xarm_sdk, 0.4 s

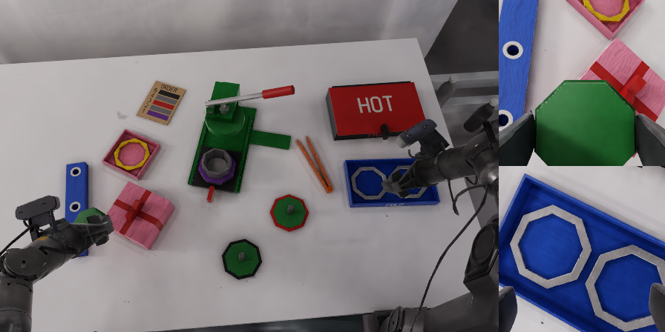R 314 -358 75, 26 25 -93, 44 -89 -11, 92. L 233 295 128, 56 -13 -82, 15 -96 26, 69. Camera -3 0 860, 42 -3 -91, -7 -100 0
right.set_servo_cartesian([313.8, -358.1, 74.7, -173.0, -19.8, 24.0])
right.set_gripper_position(744)
left.set_servo_cartesian([232.7, 294.7, 128.4, 162.7, -31.2, 18.2])
left.set_gripper_position(557)

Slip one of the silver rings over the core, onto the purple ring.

right.set_servo_cartesian([323.5, -383.5, 54.7, -179.2, -16.2, 35.7])
right.set_gripper_position(751)
left.set_servo_cartesian([228.9, 344.5, 101.4, 175.6, -28.1, 9.5])
left.set_gripper_position(455)
